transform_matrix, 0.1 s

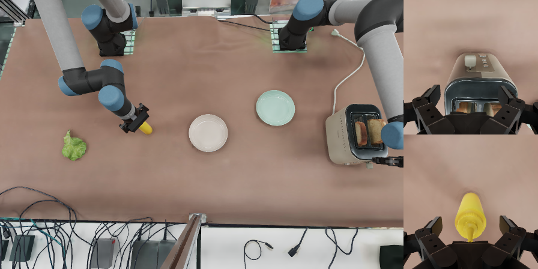R 526 -289 140, 0 0 -100, 76 -65 0, 85. L 732 726 227, -20 2 -98, -6 -100 0, 85. Camera 824 43 1046, -25 -4 -97, 1 100 -4
right matrix: 0.653 0.758 -0.004 0.526 0.758 -0.653 0.001 -0.289 -0.002 -0.004 -1.000 0.140; gripper: 0.085
left matrix: 0.978 -0.056 -0.203 0.732 -0.054 -0.998 0.015 0.726 -0.203 -0.004 -0.979 0.227; gripper: 0.085

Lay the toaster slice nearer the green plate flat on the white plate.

right matrix: 0.653 0.758 -0.001 0.526 0.758 -0.653 0.002 -0.289 0.001 -0.002 -1.000 0.163
left matrix: 0.978 -0.056 -0.203 0.732 -0.054 -0.998 0.015 0.726 -0.204 -0.004 -0.979 0.227
